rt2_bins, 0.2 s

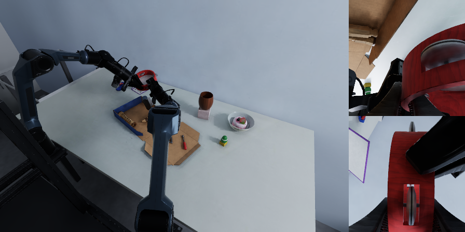R 507 100 156, 43 90 4, -27 8 96, 34. L 467 128 155, 36 -62 -70, 93 27 24, 7. Camera -109 -429 657, 63 39 -67, 52 -85 0

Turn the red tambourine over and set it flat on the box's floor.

0 128 128 128 128 127 128 198 128 127 128 128 129 128 255
